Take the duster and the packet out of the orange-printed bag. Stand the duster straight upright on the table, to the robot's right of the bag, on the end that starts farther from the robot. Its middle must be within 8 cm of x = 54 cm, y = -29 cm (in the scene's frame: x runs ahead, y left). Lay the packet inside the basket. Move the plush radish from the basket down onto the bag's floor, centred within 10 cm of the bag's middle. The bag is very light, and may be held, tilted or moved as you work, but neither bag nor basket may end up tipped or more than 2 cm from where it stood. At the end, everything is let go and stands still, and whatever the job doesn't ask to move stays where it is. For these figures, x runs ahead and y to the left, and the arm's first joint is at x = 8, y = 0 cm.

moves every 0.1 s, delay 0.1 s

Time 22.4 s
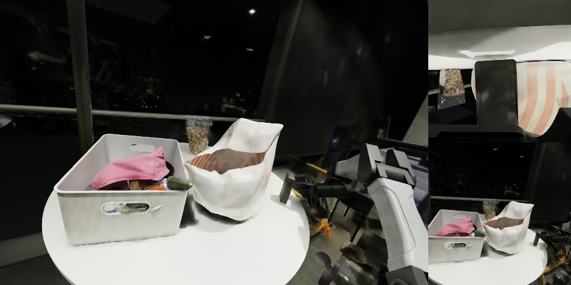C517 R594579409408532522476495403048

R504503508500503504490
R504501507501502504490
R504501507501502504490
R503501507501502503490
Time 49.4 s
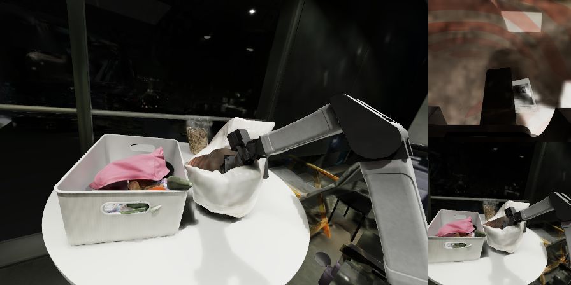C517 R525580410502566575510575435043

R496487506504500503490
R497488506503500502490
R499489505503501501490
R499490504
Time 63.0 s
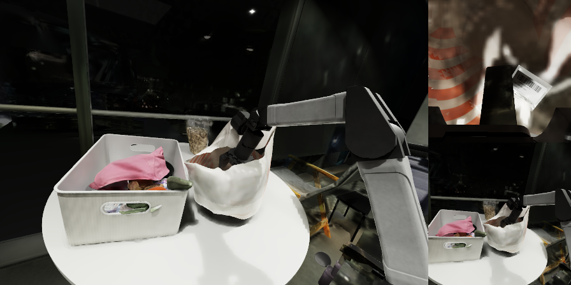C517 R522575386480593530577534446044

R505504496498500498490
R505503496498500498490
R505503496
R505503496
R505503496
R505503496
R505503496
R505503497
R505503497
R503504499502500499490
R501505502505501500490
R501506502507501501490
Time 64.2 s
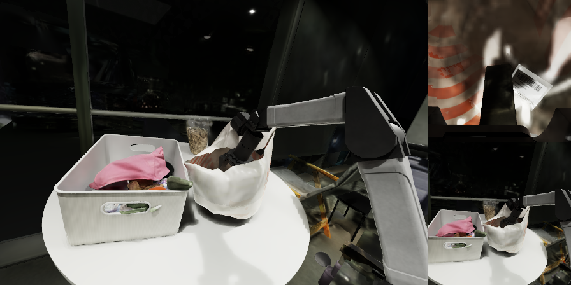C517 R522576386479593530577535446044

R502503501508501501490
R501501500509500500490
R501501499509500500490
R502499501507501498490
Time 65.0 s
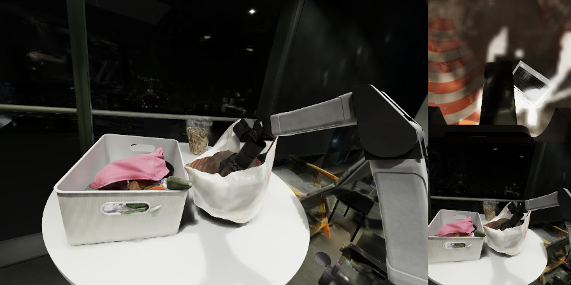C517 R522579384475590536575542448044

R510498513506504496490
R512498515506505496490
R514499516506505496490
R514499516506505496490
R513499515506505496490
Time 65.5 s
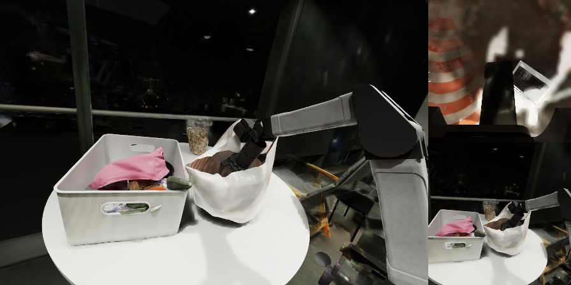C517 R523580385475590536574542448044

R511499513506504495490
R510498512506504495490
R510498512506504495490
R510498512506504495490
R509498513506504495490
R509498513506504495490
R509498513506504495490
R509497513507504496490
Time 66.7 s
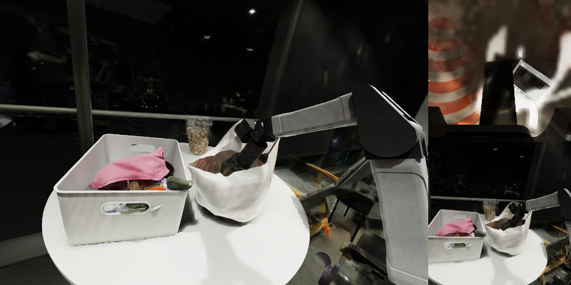C517 R524580386477590537574541447044

R504496508504502498490
R499495505503500500490
R496494503503499501490
R494494502502499502490
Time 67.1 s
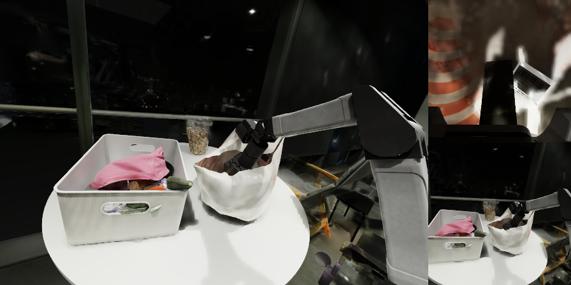C517 R527581388482590540574539446044

R493493502502499503490
R493493502502499503490
R493494502502498503490
R493494502502498503490
R493493502502499503490
R494494502502499503490
R495490507501506507490
R496486512500513512490
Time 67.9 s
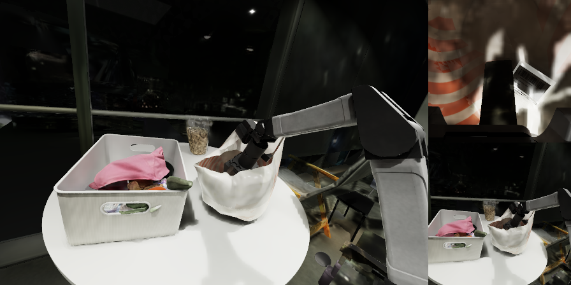C517 R528581388483590540574539445044

R501486516501519513490
R506486518502522513490
R508488515502519510490
R509489511502516508490
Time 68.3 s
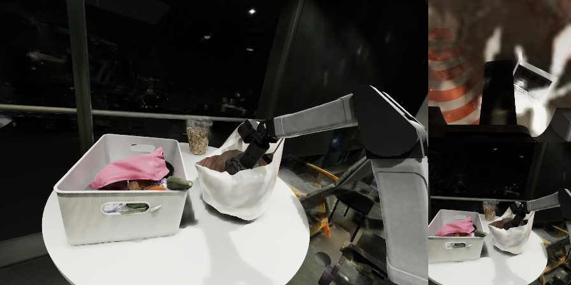C517 R528580391482589542563544435044

R508490508501511506490
R507491505501508504490
R506491504501505502490
R506492502501504502490
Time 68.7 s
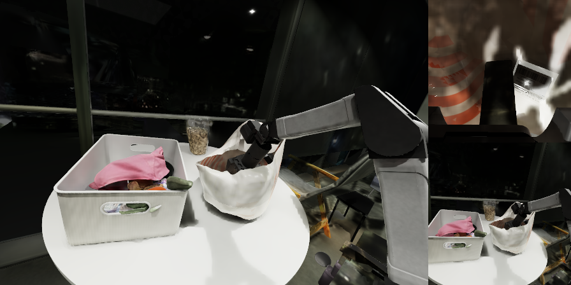C517 R529580393481588544555547431044

R505491502501503502490
R505491502501503502490
R505492502501503501490
R503492501
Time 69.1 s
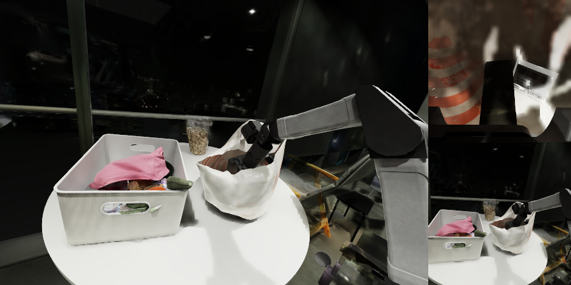C517 R530580393482588544553547429044

R500492500
R499493500
R498493500
R498493500
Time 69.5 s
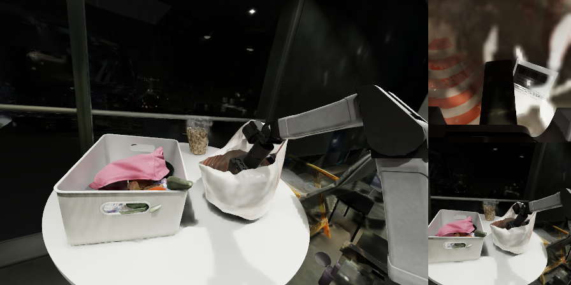C517 R531579393482588544552547428044

R498494501
R498494502
R497495503
R497495503
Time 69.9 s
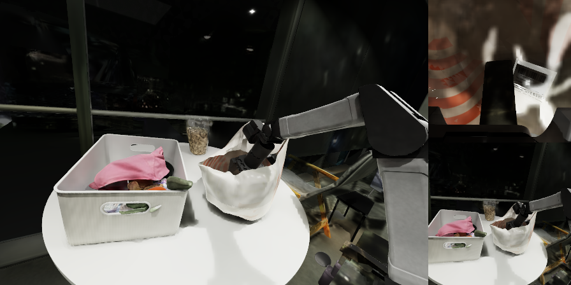C517 R531579393483588544552546428044

R497496504
R498496504
R498497504
R498497503
R497497503
R498497503
R498497504
R498497503
R498497503
R498497503
R498497503
R499497502
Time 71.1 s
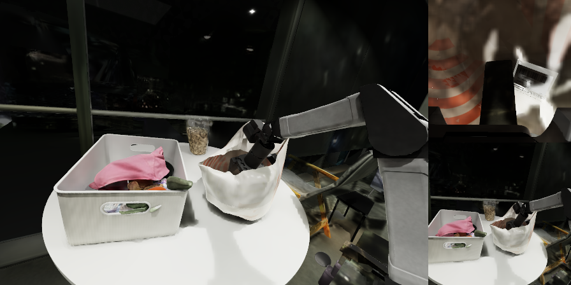C517 R531579393483588544552547428044

R499498502
R499498501
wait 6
R502501501500499497490
R505503500499499494490
R506505500498499492490
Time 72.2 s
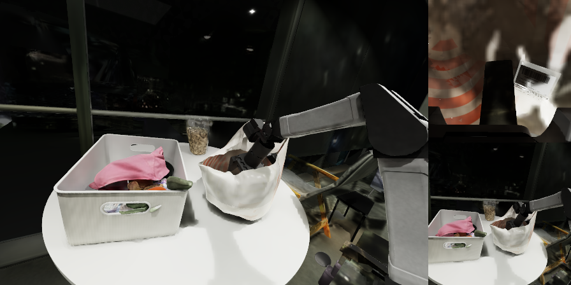C517 R531577394482587546551548429044

R508510497496498490490
R509516493494498489490
R509523491492498488490
R508527488491498489490
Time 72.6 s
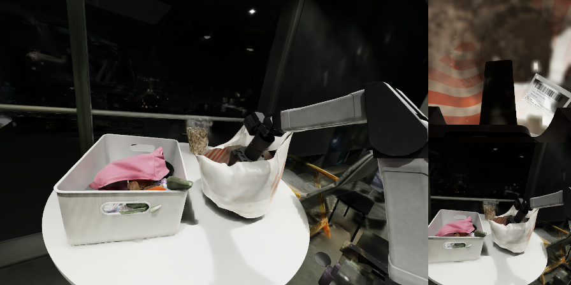C517 R531572398485585551552551432044

R507530487490498491490
R506534486489498492490
R506534486489498493490
R505533487490498493490
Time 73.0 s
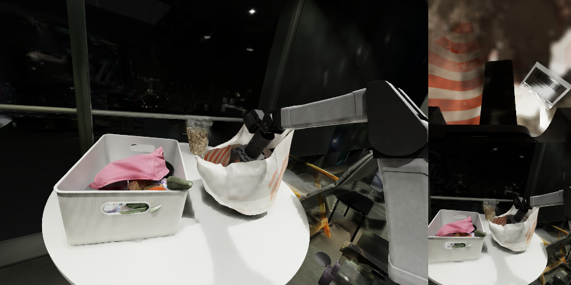C517 R532571398487585551554550432044

R505533488490498493490
R504529488491499494490
R503520491494499496490
R501507495497499498490
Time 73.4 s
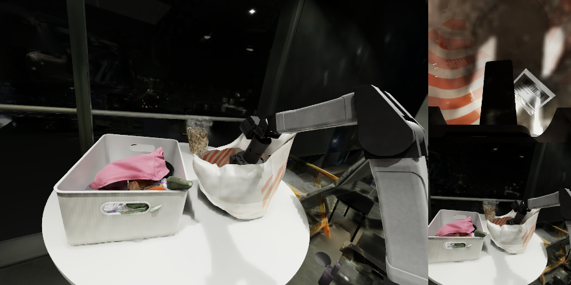C517 R533578396491589545557541429044

hold
hold
R500498501
R500498502
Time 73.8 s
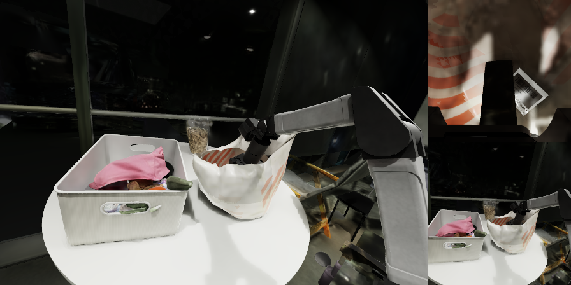C517 R533579395492590543558539429044

R499498502
R499498502
R500498502
R500498502
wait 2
R499501504503501499490
R497503507506502498490
R495504511507504498490
R492505513508505499490
R491506519509510502490
R491506524510514505490
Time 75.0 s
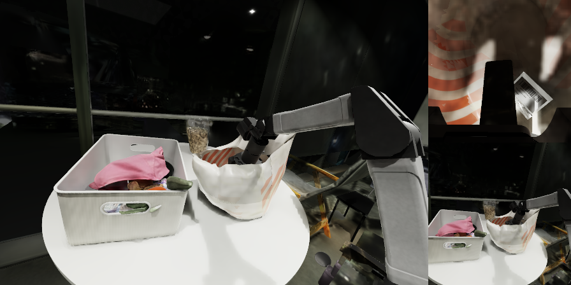C517 R532579396495588548558541430044

R491506527512517506490
R491505528513517506490
R491506523512515504490
R492509517510512503490
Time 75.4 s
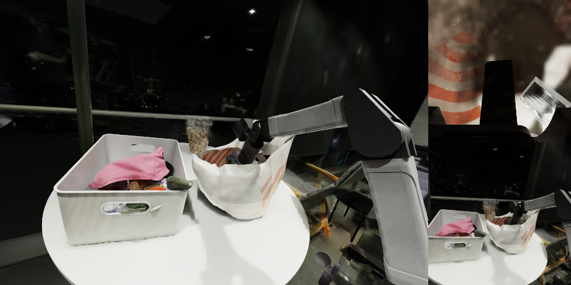C517 R530579403499582557548550428044

R495509511507509502490
R497508507504506502490
R500508504503504502490
R500509502501503501490
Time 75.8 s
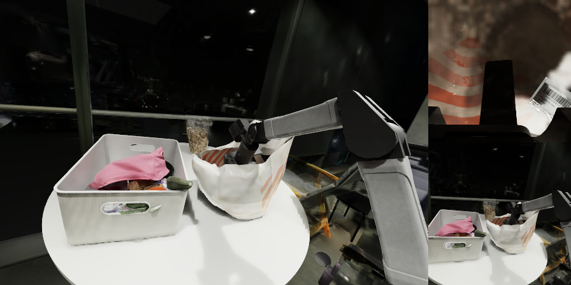C517 R528579406502579562543555428044

R500510501501503501490
R500511500
R500511499
R500509498
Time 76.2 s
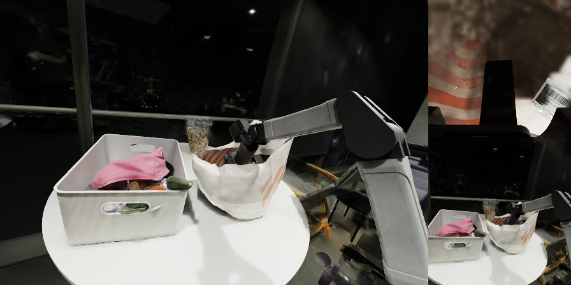C517 R529580407503578563541556428044

R499504499
hold
R499498501
hold
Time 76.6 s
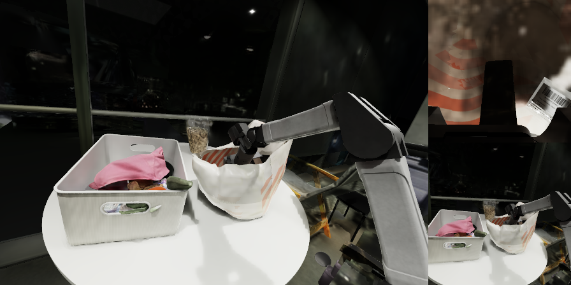C517 R529582406503578562540556428044

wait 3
R500502501500501501490
R500504502500503502490
R500505502500504502490
R500507502499503501490
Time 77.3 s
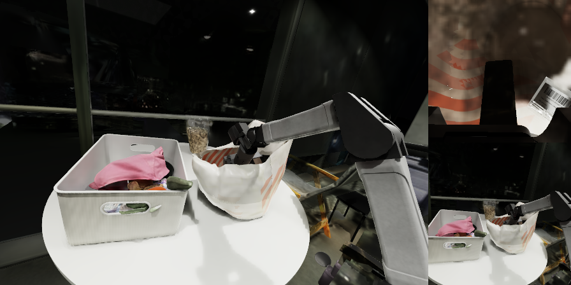C517 R528582407503578563539557428044

R501507501
R500505500
R499502500
R497501500
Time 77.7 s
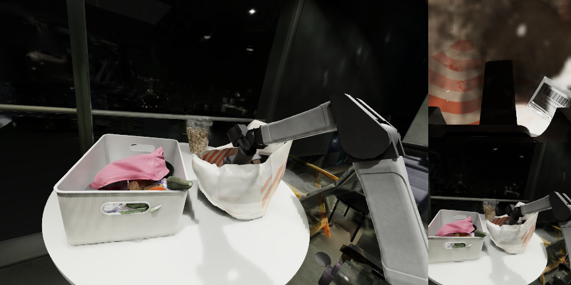C517 R528583407504578562537557427044

R495501500500499502490
R493500499
R488500498501496503490
R485499496501495504490
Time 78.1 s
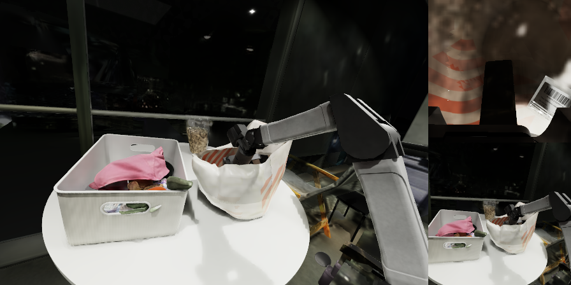C517 R528583407504578563537557427044

R482500494500492505490
R482499492500490506490
R482499490499488505490
R481498488499486505490
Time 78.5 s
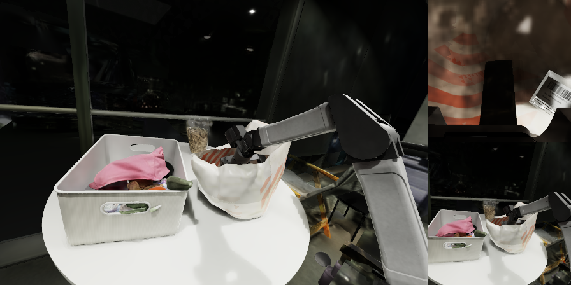C517 R525583407500576565538560430044

R481498485497484504490
R480498483496483504490
R482497482496484504490
R484498482495486503490
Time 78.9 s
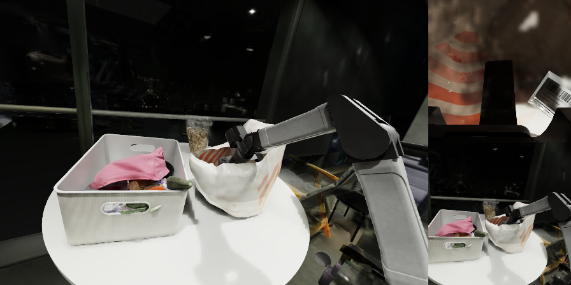C517 R522583407495575566543561434044

R487498483495488503490
R488497483495490503490
R489498483495491503490
R489498484495492503490
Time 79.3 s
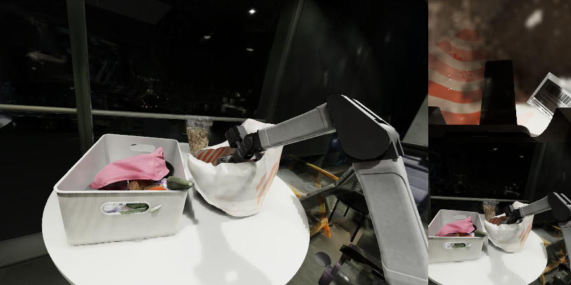C517 R521584406492575566546561436044

R490498484495493503490
R491497485495493503490
R492498485495494503490
R494498487495495503490
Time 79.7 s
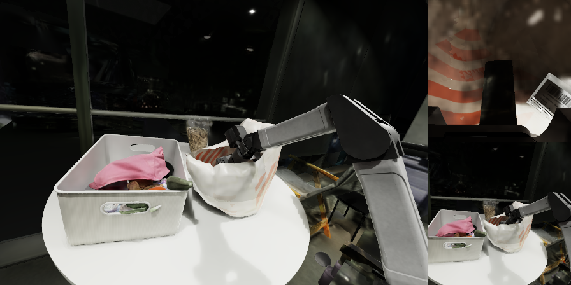C517 R520583405489575565547562437044

R497499490496496502490
R500500493497498500490
R502502496
R504502497
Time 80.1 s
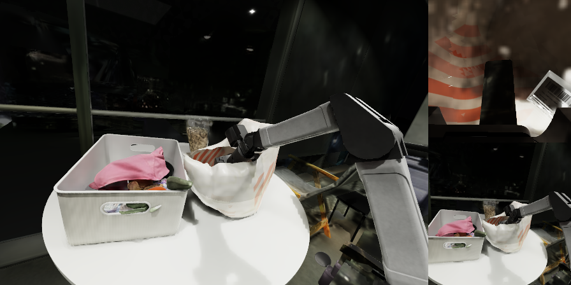C517 R517582403484576563548561437044

R504502498
R504502499
R504502500
R504502500
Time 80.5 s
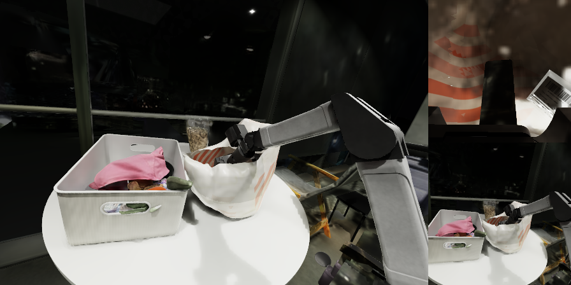C517 R517582402484577562548561437044

R503502500
R503502501
R503502501
R503502501
R503502501
R502502501
R502502501
R502502501
R502502501
R502502501
R502502501
R502502501
R502501501
R501502500
R501501501
R503498499
R504495497499501500490
R506495497497504500490
R508495496495507501490
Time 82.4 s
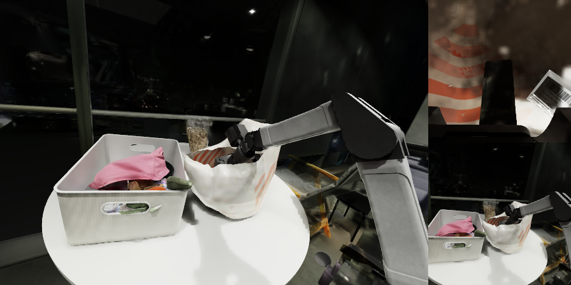C517 R518582401484578561549560436044

R509494496493511501490
R510494496492515502490
R511494495491517502490
R511494496491518502490
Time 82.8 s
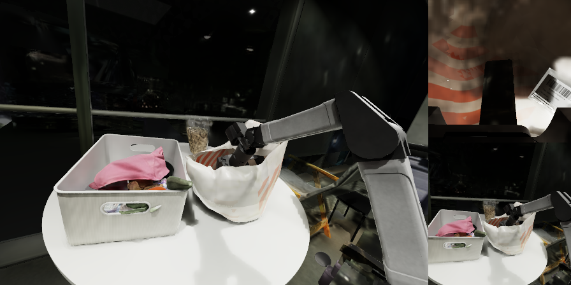C517 R520582400490581557543556429044

R509494496492517502490
R507495497493517502490
R503495500495514503490
R499496501497511503490
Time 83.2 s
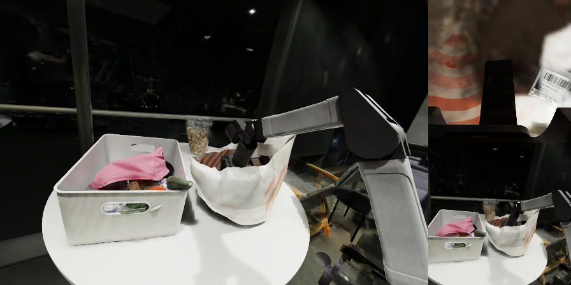C517 R524580398499586551532549419044

R496498503499507503490
R494499504500504503490
R493500505501503503490
R492500506501502503490
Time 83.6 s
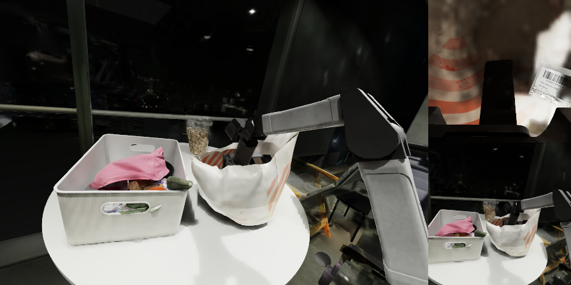C517 R526579397503587549526547416044

R492500506501501503490
R492500506501501503490
R491500507502500503490
R491500506502500503490
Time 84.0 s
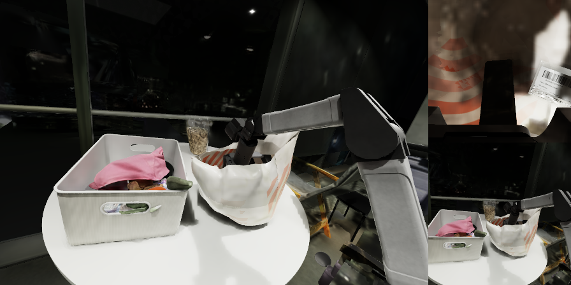C517 R526579397503587548525546415044

R493500505502500503490
R494500505502500502490
R496500505
R496500505
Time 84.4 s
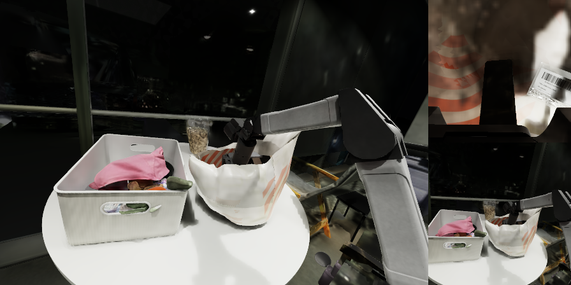C517 R525579398503587549524547415044

R497499504
R497499502
R498498501
R499498501
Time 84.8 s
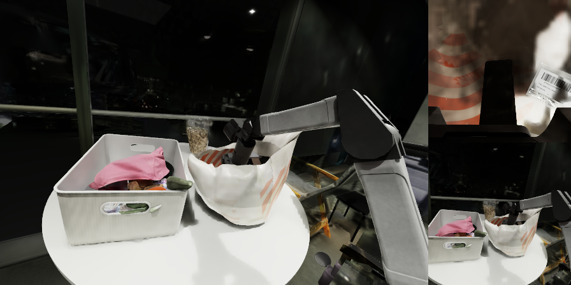C517 R524579398503587550524548415044

R499498501
R499498501
R499498501
R499498501
R499498501
R499498501
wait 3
R499499500503497500490
R498500500506495500490
R499502497508494499490
R501501493508493497490
R504500488507493496490
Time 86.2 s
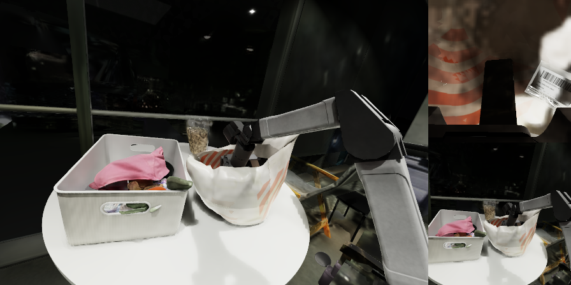C517 R523581399500584554526552419044

R505501485507493496490
R504501490504494496490
R502500496502495496490
R501499503500496497490
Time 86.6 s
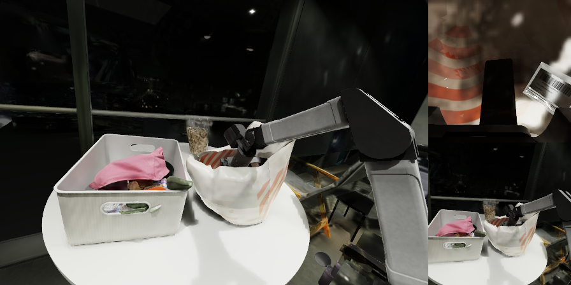C517 R523582397499581559531556423044

R499499508500496497490
R497498513500495497490
R496498514500494497490
R503500504501486489490
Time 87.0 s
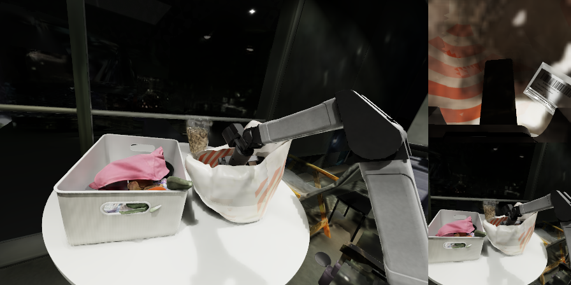C517 R521582400497580560534557425044

R510501496503477481490
R515503492504471475490
R517503493506467472490
R520504494506466472490
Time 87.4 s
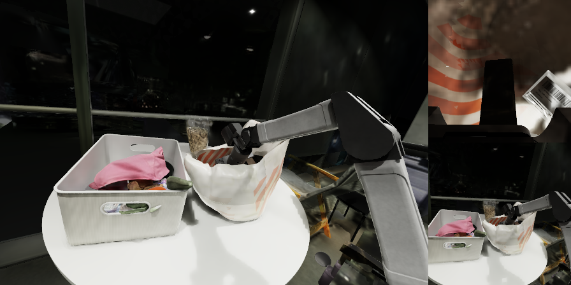C517 R521583399496580560556551435044

R522504495506466473490
R523500496505467475490
R524497497504467477490
R522493496503471482490
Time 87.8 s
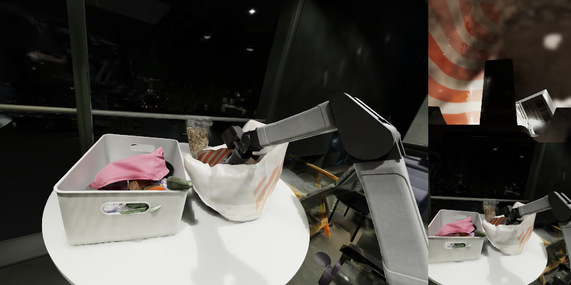C517 R524588397495580560584535460044

R521490494502475485490
R516488495502483491490
R512485496502489495490
R509484497502494498490
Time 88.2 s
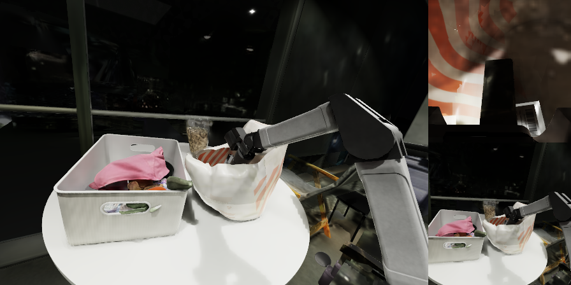C517 R528590396493581558595523479044

R508484497502497499490
R507484498
R507484498
R506484499
